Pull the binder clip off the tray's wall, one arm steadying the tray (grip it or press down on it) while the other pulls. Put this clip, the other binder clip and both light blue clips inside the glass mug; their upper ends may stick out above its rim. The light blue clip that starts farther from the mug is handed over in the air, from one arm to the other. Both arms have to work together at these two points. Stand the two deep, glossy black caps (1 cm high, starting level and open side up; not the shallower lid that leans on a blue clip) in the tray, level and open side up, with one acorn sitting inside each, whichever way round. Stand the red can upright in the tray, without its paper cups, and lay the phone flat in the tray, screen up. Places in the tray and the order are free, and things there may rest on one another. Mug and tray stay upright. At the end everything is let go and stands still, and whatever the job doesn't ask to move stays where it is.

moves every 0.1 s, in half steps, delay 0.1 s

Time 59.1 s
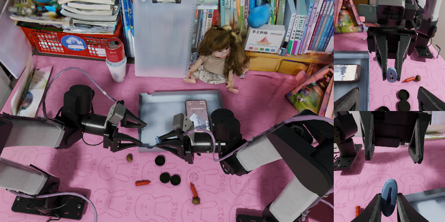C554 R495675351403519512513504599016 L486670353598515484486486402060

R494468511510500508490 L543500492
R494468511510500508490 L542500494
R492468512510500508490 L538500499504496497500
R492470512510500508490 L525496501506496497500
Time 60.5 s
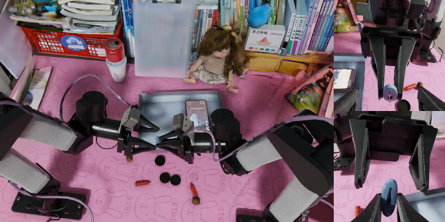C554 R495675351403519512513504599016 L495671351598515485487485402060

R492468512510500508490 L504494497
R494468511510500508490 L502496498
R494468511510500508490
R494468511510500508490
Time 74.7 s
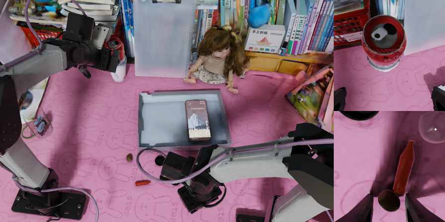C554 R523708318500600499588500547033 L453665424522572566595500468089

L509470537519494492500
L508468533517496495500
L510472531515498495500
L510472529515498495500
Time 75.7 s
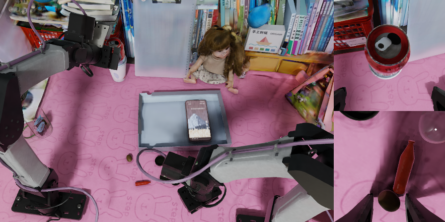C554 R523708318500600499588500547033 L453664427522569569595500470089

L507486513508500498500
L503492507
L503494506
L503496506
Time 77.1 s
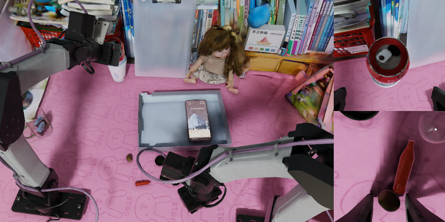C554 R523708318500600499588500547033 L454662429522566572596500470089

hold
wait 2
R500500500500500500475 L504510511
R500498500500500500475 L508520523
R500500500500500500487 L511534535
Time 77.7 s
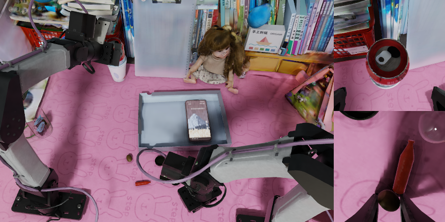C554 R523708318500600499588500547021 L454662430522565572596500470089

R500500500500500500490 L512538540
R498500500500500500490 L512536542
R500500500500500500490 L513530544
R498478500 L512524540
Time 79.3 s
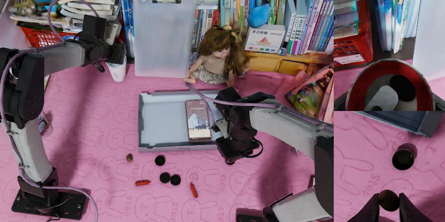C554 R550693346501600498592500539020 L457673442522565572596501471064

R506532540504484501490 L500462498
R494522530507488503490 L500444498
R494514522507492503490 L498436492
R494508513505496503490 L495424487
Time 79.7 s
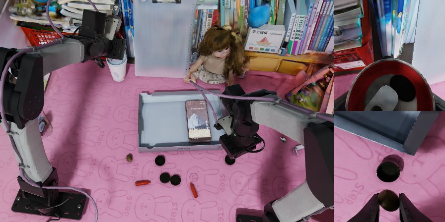C554 R553696351501600498589500545020 L458668444522564574596501471064

R496506509 L495410483
R496506509 L507410464494504501490
R498504509 L520416445496510501490
R498504509 L544460412494518501504
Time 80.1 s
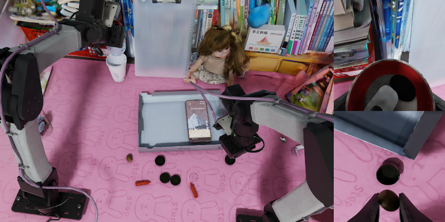C554 R553697351501600499589500546020 L459656444523564574595501470063

R497504507 L560500391492524502500
R497504507 L569530381492528502500
R497504507 L571544382492530502500
R497504507 L571536393498530500500
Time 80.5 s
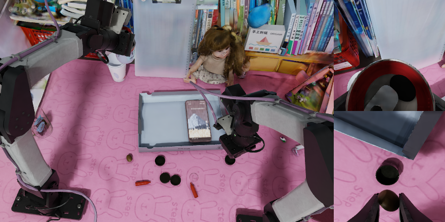C554 R553697351501600499589500546020 L470655429530566569591501459063

R495504507 L572524398502530498500
R495504507 L574516400505530495500
R497504505 L576516400505530495500
R497504505 L568526409505530495500
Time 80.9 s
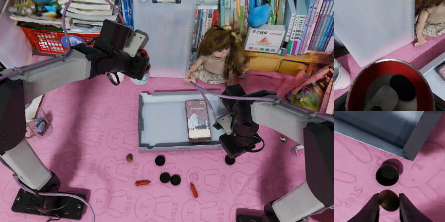C554 R553697352501600499589500546020 L483662413540568562583501445063

R497504505 L561534417503528495500
R499504504 L538548444503518495500
R499504504 L523556463503510495500
R497504505 L509552482505504495500
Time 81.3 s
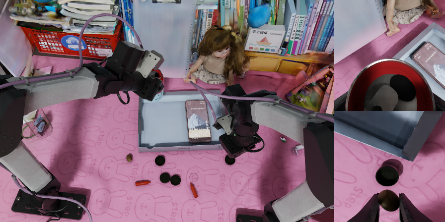C554 R553697352501600499589500546020 L492670400548568556575501434063

R496504503 L505550493503502495500
R496504503 L502536498
R499504504 L500522498
R499504504 L497510496
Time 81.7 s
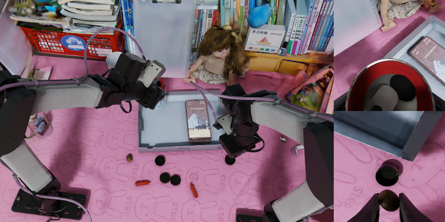C554 R553697352501600499589500546020 L493676399550566556574501433063

R496504503 L497508494
R496504503 L495512493
R496504503 L494514491
R498504502 L492514491
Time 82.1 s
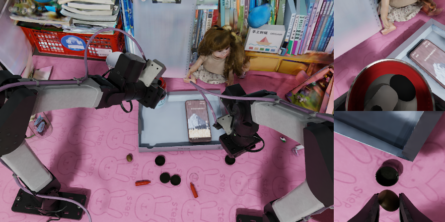C554 R553697352501600500589500546020 L494676400551565557574501433063

R499504504 L492516491
R498504502 L492516491
R498504502 L492516491
R498504502 L492516489
R498504502 L492516489
R498504502 L492514491
R498504502 L495510493
R498504502 L495510493
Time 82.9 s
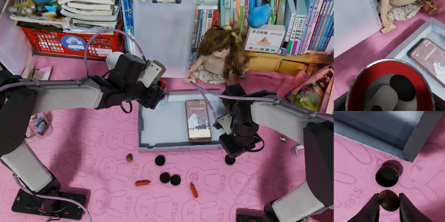C554 R553697352500600500589500546020 L494676400550565557574501433063

L495508495
L495508495
L495508495
L495508495
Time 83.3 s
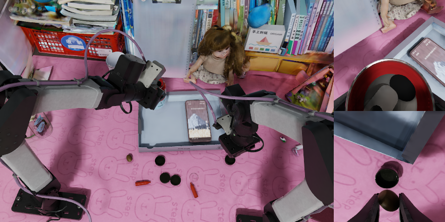C554 R553697352501600499589500546020 L494677399550565557574501433063

L495506495
L495506495
L497504496
L497502496
hold
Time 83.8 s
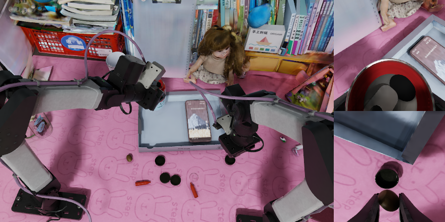C554 R553697352501600500589500546020 L493678399550566556574501433063

hold
hold
hold
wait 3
L502496500
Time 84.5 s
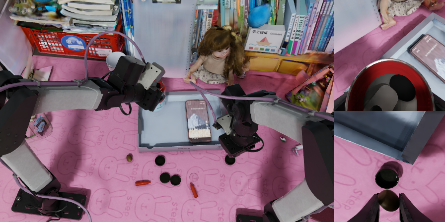C554 R553697352501600500589500546020 L493678399550566556574501433063

L502496500
R499514496 L502516500
R498530492 L502534500
R500542492 L500550500
R501546496 L502558502
R496530503 L505550503
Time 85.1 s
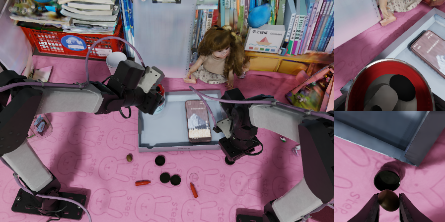C554 R553702351501600498589500546020 L492683398550566556574501433063

R495514507 L507536507
R497504507 L508518509
L507508507
R500502498502500500529 L505508503
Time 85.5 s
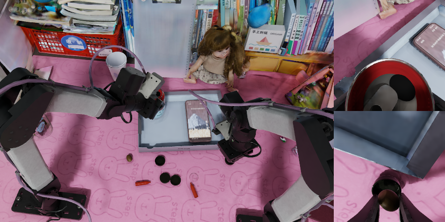C554 R553704352501600499589500546020 L493688398550566556574501433063

R499502496500500500529 L502508502
R499502496500500500521 L500510502500500500527
R499502496 L500510500498500500527
R499508496 L500512500498500500517
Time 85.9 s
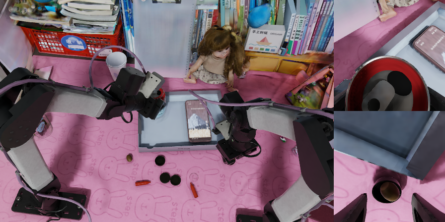C554 R553704352500600500589500546047 L493688399551565557574501433080

R500516498 L502512498
R498520498 L502512498
R498522498 L500514498
R498516498 L488500488
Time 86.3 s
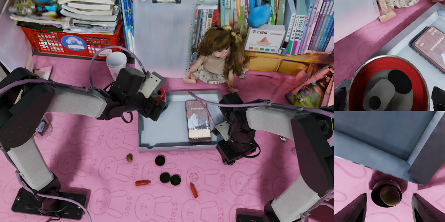C554 R553706352501600499589500546048 L493687399551564557574500433089

R498508498 L477486476
R498504498 L464464460
R499504496 L456442451
R499504496 L454446444496498503500
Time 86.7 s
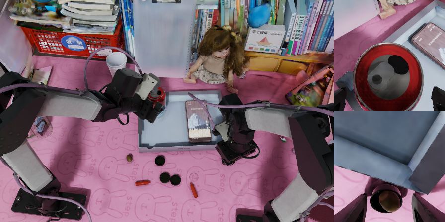C554 R552707352500600500589500546048 L490684395551564557574500433089

R499504496 L453464436493496505500
R499504494 L457498437482482510460
R499504494 L462518438474470511460
R499504494 L463536436468454514467
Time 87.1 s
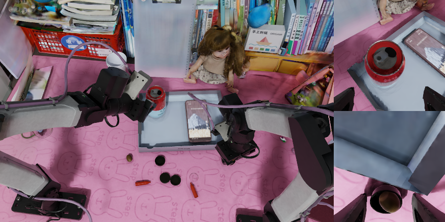C554 R552707353500600500589500546048 L486675387552563558576498435061

R501504494 L459542435464440515488
R501504494 L453540428460426514494
R499502494 L449534426460414514500
R499502496 L444532423458404514500
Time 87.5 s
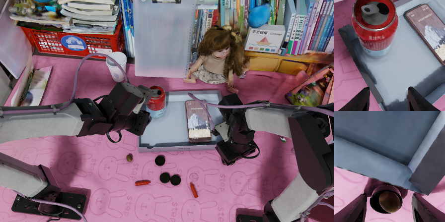C554 R552707352500600500589500546048 L484680374537575554588491453039

R499502496 L437540416457398519500
R499502496 L431544418458400523500
R499502496 L428540420460404524500
R499502496 L430532432466414523500
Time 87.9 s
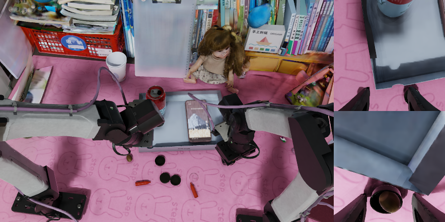C554 R552707352500600500589500546048 L483686360514588545599488494039

R499502496 L435528439471424520500
L444532452477442519500
L452540460479454516500
L459544477487470515500
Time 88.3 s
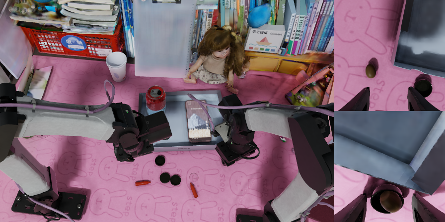C554 R552707352501600500589500546048 L478691353497594534595492529039

L461546489491482514500
L464536495495492515500
L473522497496496513500
L478510500498498513500
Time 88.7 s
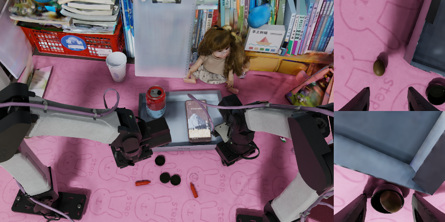C554 R552707352501600500589500546048 L476696351494595530593495537039

L475508499498498513500
L473508497497498515500
L471508497497498515500
L471506497497498515500
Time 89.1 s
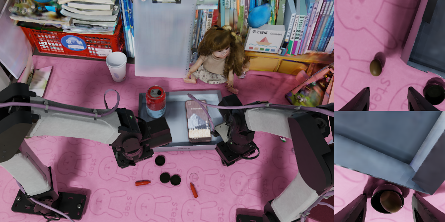C554 R552707352501600500589500546048 L477696351495595530593494537039

L471506497497498515500
L469506498497498515500
L469506498497498515500
L469506498497498517500
L469506498499498516500
L471506497499498515500
R500500500500500500475 L471506497497498515500
R500500500500500500475 L469506498497498517500
R500500500500500500486 L469506498497498517500
R500500500500500500492 L469506498497498517500
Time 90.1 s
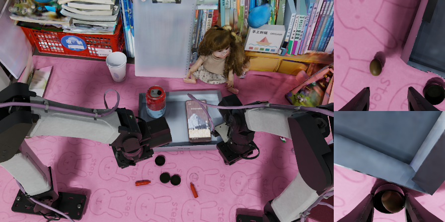C554 R552707352500600500589500546032 L477696351495595529593493537039

R500500500500500500492 L469506498499498516500
R500500500500500500492 L469506498499498516500
R500478500 L471504499499498515500
R500456500 L471504499499498515500
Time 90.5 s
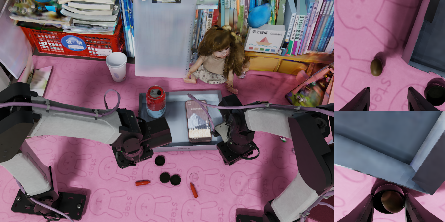C554 R552707352501600500589500546032 L477697351494595529593494537039

R498424502 L471504499499498515500
R495394507 L471504499499498515500
R478398514504510499490 L471504499499498515500
R468414512500520498490 L473504497499498515500
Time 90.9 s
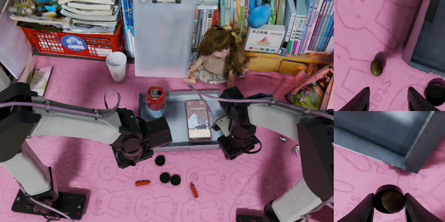C554 R551698353500600501589500546032 L477697351494595529593495537039

R442448517493538497490 L475502499498500513500
R424468529493554497490 L482500500500500508500
R404484543494570499490 L488498500501500506500
R394484551496580499490 L490498502
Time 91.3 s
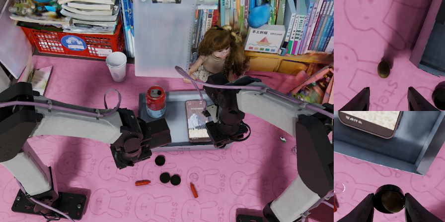C554 R540690358500600500594500533032 L475697350490596528592498538039

R389480558500586500490 L490498502
R389480560500588500490 L490498502
R406484549498582500490 L490498502
R421488542498576498490 L490498502
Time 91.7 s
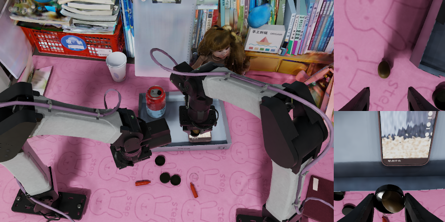C554 R521689368500600500600500497032 L475697350490596528592498538039

R446508527496560499490 L492498502
R463524517495546497490 L494498501
R483538507495528497490 L496498501
R491542506498518498490
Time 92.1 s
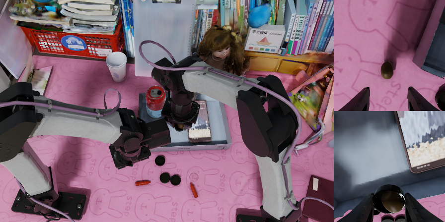C554 R512692372500600499596499471032 L474697350489595528592500538039

R493524507502510502490
R495514507502506502490
R497506505
R497504505
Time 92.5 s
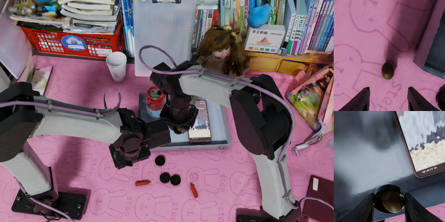C554 R511695372501600498594499465032 L474697350488595528592500538039

R498504502
R498504502
hold
hold
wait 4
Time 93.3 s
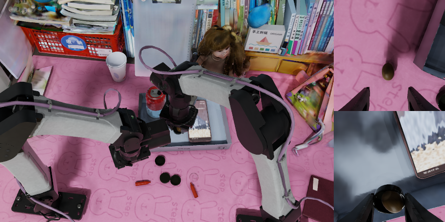C554 R511696373501600498594499465032 L473697350488595528592500538039

R498496502
R498496502
R498496502
R498514500 L499512504
R500534500 L497526507500504500500
R502550498 L496538511
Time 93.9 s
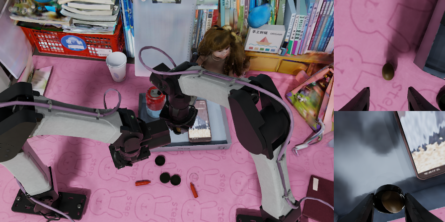C554 R510697373500600499594499465032 L473698350488595528593500538039

R505562495 L497546515500506498500
R504556497 L501544518502506498500
R500546502 L505542517501508496500
R499526504 L511528514503506495500
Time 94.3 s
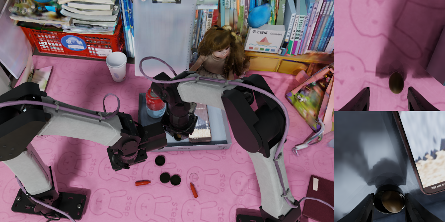C554 R511705372501600497594498465032 L470704351487595528593503536039

R499514504 L513518514503504493500
R500506502 L512508510503502495500
R502506500 L510508508
R502506500500500500514 L505508507
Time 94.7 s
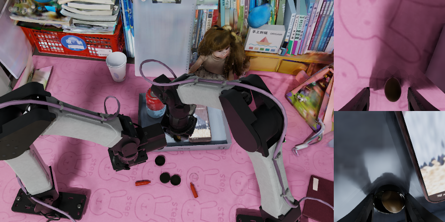C554 R511707372501600498594498465032 L471706352489595529594501534039

R502506500500500500514 L505508507
R502506500500500500510 L505506505
R504506497 L505506505
R505484495 L505506505
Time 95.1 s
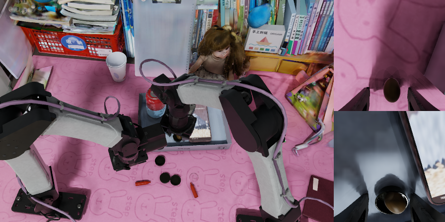C554 R510707373500600499594500465044 L471706352489595529594501534039

R505462495 L505506505
R505426495 L505506505
R504392497 L505506505
R522370498 L505506505
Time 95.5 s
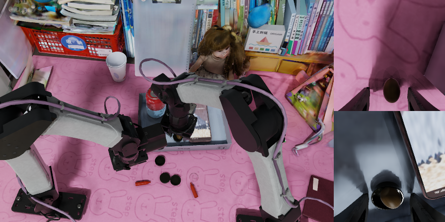C554 R511705372502600497594497465044 L472706352489595529594501534039

R547360489 L503504504
R593374476 L503502504
R626390469
R650410463
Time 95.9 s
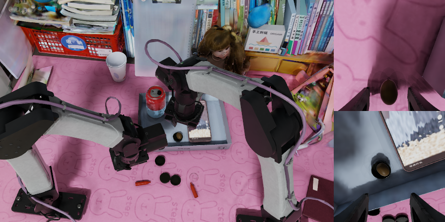C554 R517688372500600499593500463044 L472706353489595529594500534039

R654422456498494498500
R647426457500490498500
R642426456500488500500
R630432458500488500500
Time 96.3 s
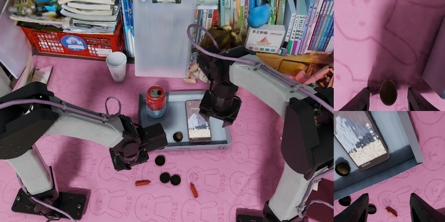C554 R541677368500600499592500460044 L472706353489595529594500534039

R622438458498486498500
R594452459498486498500
R574462463496486499500
R543472471498486498500
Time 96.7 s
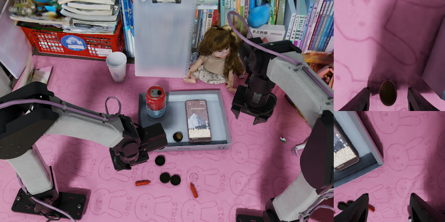C554 R559669364500600500592500460044 L472707353489595529594500534039

R522480477498488500500
R509482484502490500500
R506482487502494500500
R506482489
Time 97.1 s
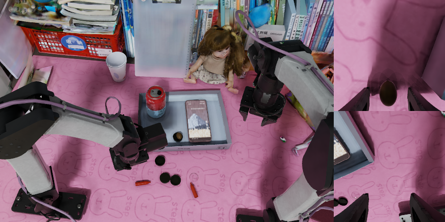C554 R563668362500600497593499463044 L472707353489595529594500534039

R506482489
R506482491
R506482491
R506482491
R504482491
R505482493504496501500
R505482493
R507482493
